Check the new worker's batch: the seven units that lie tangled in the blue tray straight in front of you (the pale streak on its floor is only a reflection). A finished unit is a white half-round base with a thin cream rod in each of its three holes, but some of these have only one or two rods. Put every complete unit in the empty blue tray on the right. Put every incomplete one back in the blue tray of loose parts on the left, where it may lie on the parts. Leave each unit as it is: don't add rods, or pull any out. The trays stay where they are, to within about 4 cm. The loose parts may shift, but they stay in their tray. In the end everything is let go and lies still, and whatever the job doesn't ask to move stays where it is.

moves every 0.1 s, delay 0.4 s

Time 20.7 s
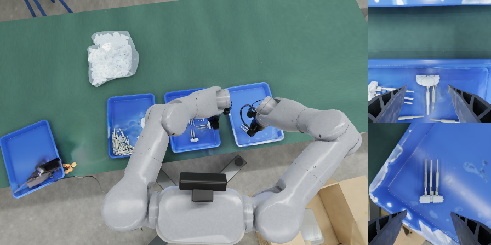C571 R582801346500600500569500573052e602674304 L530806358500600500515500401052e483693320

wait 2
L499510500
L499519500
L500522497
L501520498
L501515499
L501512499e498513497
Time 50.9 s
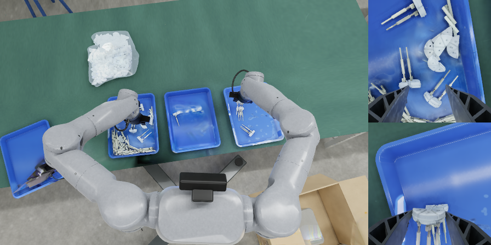C571 R570803384501599514599501486038e589697312 L442801352500600500598500482044e405694299

R519528496 L532502512500516501493e530495523
R508532497 L532502513500516500493e532492523
R502528496 L530500515501516501493
R500522496 L529501515501515501495
R499512497499500500515 L531502514500516501500
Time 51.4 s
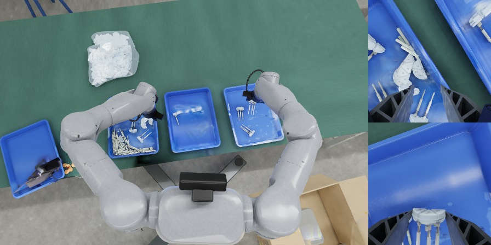C571 R586807386502599515598501481038e591700311 L458801359501600500589499455031e416694309

R499506497499500500515 L530504513500516501500e540494516
R499503498500500500509 L527505512500515501500e541492514
R499502498 L521503514501516502500
R499491496 L518503512501516501500
R500479497 L516503509501516501500
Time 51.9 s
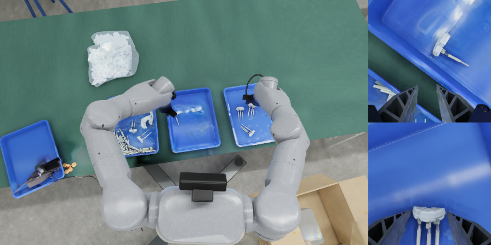C571 R587816385502599514598500481047e586707311 L475802366501600500572499431023e432693319

R500469500 L510502508501514501500
R501468501 L507501506500511501500
R501472501 L503500505500508501500e516495502
R500480501 L502500504501506500500e513494501
R500484500 L500499505501504501500
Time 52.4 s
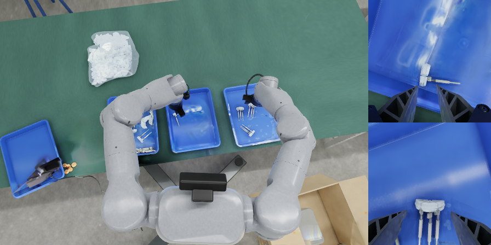C571 R587813384503599513598500481052e589704311 L486805370501600500551499414023e447692323

R500486500 L499499504501503501500
R500487500e501488501 L501500503
R499490500e500489502 L499500502500502501500
R501492501 L500500502
R499494501 L499500502500502501500
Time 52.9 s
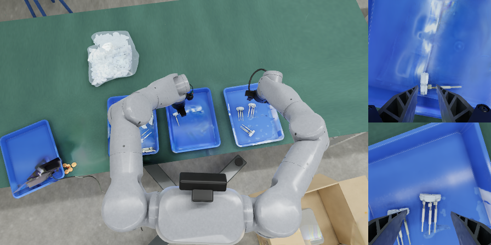C571 R587801384503599514598500481052e595695309 L489805372501600500538499408023e454691324

R500495500 L499500501
R501495499 L499500502
R501495499 L499501501500501500500
R500495499 L499501501
R500497499 L498500501
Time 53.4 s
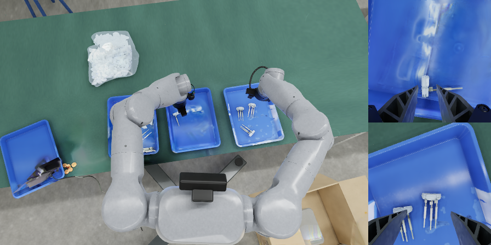C571 R587796384502599514598501481052e596691309 L490805372500600500535500406023e456691324

L498500501
L498500501
L498500501
hold
hold
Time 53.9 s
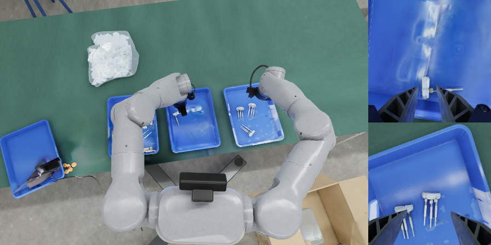C571 R587794384502599514598501481052e597689309 L490805373500600500535499406023e457691324

hold
L499506501
L499512501
L499514499
L499511498
L499509499
L499508499
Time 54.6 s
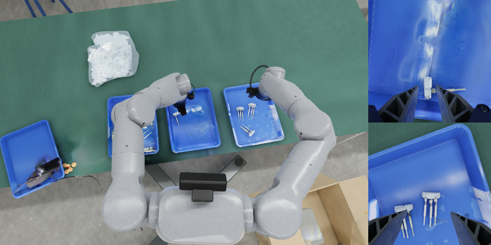C571 R587794384502599514598500481052e597689309 L490807373500600500534500406023e457692324

L500507499
L500506499
L500506499
L500507499
L500505499
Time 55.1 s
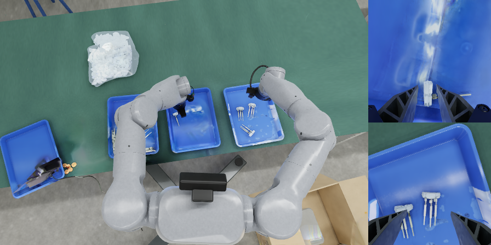C571 R587794384502599514598500481052e597689309 L489811373500600500534500406023e458696324

L500503499
hold
hold
hold
L500504499
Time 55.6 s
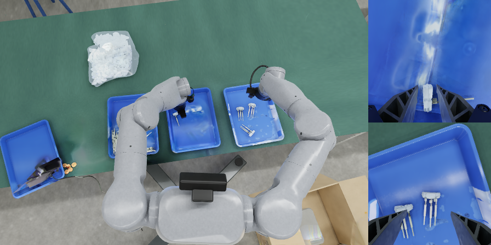C571 R587794384502599514598500481052e597689309 L490814373500600500534500406023e459698323

L500507499
L500506499500501500477
L500502499500500500477
L499500500500500500490
L500500500500500500490
L500500501500500500490
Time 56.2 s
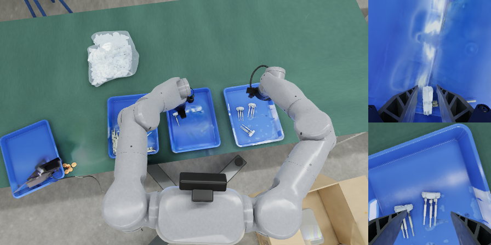C571 R587794384502599514598500481052e597689309 L490815373500600500534500406023e460700323

L500494501
L500488500
L499479502
L499475502
L500474503
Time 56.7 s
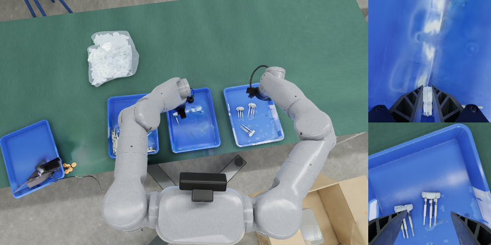C571 R587794384502599514598500481052e597689309 L490815373500600499534500406010e460699323

L500474502
L500484502
L499494503
hold
hold
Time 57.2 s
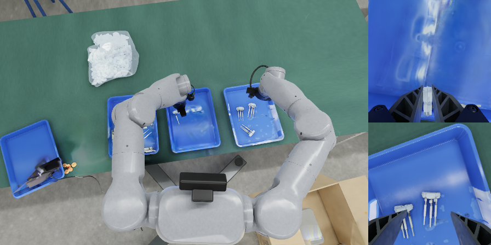C571 R587794384502599514598500481052e597689309 L490806372500600499533499406010e457692324

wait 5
L488499499
L476499498
L466499498
L465499497
L465499497
L466499497
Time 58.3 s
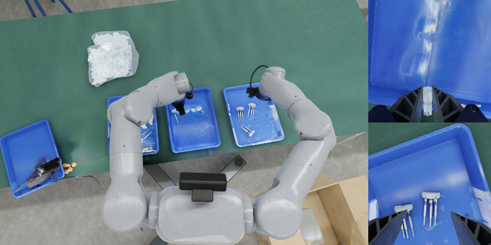C571 R587794384502599514598500481052e597689309 L487803372500600499533499406010e453688324

L466500497
L466500497e473499493
L466499496e473499492
L468500495
L467500495
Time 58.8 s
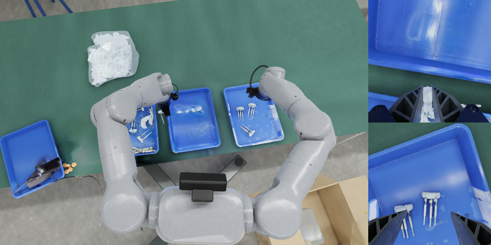C571 R587794384502599514598500481052e597689309 L470802371500600500533500406010e442684322

L466499496
L466499496
L466500496
L466500496e479501490
L466499496e479502489
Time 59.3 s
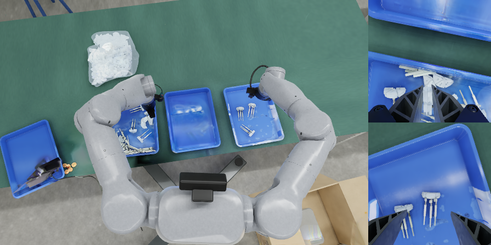C571 R587794384502599514598500481052e597689309 L453802369500600500533500406010e431683319

L468501496
L467501496
L469509496
L472516498
L482525496
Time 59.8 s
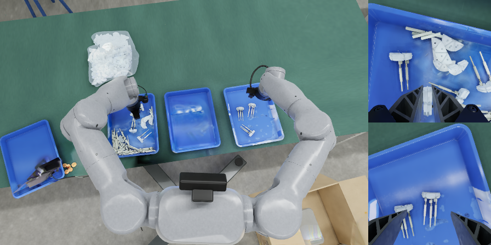C571 R587794384502599514598500481052e597689309 L435802367500600500533500406010e422683314

L489529496
L498525498
L501519499
L503510500500500500514e500511499
L502505500500500500511e498506498
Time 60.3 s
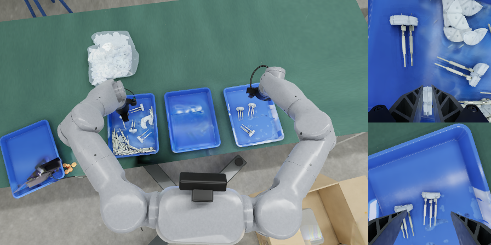C571 R587794384502599514598500481052e597689309 L422809366500600500534500406010e419687312

L502502500500499499508
hold
L501490499
L501479499
L500464502
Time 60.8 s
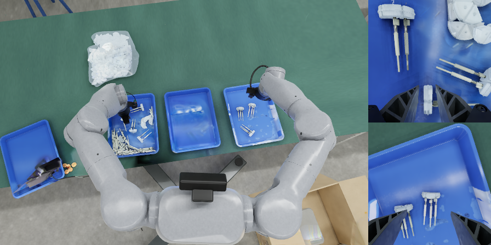C571 R587794384502599514598500481052e597689309 L422815366500600500534500406020e420693313

L500456501
L500456502
L500460502
L500477501e490489491
L500492501e493499494
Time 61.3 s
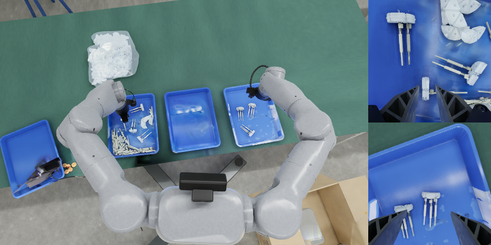C571 R587794384502599514598500481052e597689309 L423805365500600499534499406020e417687311

L502500499
L501501499
hold
hold
hold
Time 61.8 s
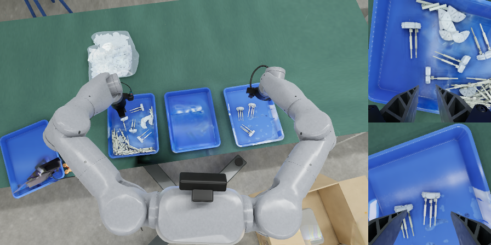C571 R587794384502599514598500481052e597689309 L422792366500600500534500406020e413678307

hold
hold
hold
hold
hold
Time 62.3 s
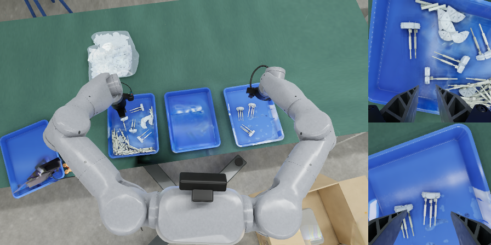C571 R587794384502599514598500481052e597689309 L422792366500600500534500406020e413678307

hold
hold
hold
hold
hold
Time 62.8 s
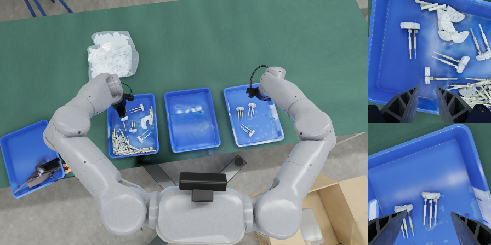C571 R587794384502599514598500481052e597689309 L422792365500600500534500406020e413678307

hold
hold
hold
hold
hold
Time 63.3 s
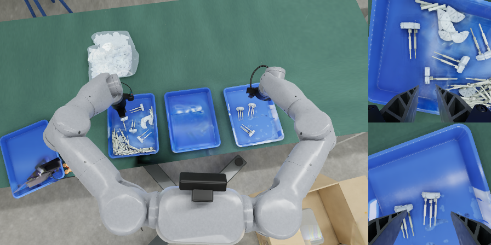C571 R587794384502599514598500481052e597689309 L422792365500600500534500406020e413678307

done
